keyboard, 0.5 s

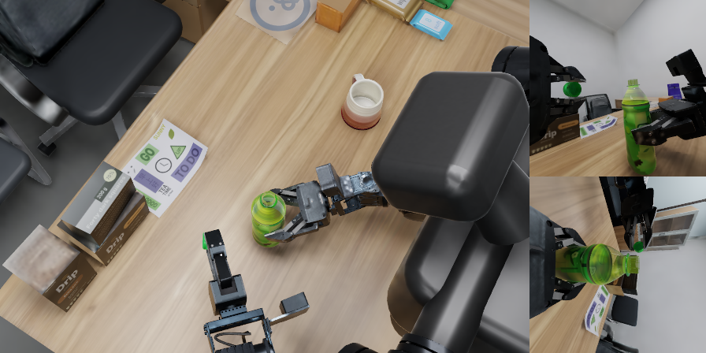R 3 1119 419, -94 26 -21, -22 0 98, 62. L -91 1016 340, -28 -2 96, -10 99 -1, 30. Camera 1204, 0 91 42, 100 0 0

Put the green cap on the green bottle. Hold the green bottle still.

R> x12 L> d59 r47 w46 k1 e5 j49 x14
